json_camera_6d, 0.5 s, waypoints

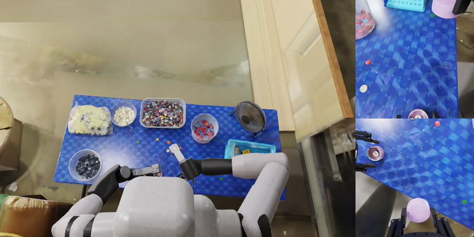R 42 284 1212, -1 34 94, 89 -42 17, 42. L -109 306 1347, 60 17 78, 16 93 -32, 58. Camera 1419, 1 -34 -94
{"right": {"position": [0.042, 0.284, 1.212], "rotation": [-0.454, -0.840, 0.296, 0.891, -0.423, 0.166], "gripper": 0.042}, "left": {"position": [-0.109, 0.306, 1.347], "rotation": [0.782, -0.319, -0.535, 0.160, 0.933, -0.321], "gripper": 0.058}}

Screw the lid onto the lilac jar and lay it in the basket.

{"right": {"position": [0.042, 0.284, 1.212], "rotation": [-0.454, -0.840, 0.296, 0.891, -0.423, 0.166], "gripper": 0.000}, "left": {"position": [-0.121, 0.324, 1.374], "rotation": [0.465, -0.459, -0.757, 0.354, 0.880, -0.316], "gripper": 0.058}}
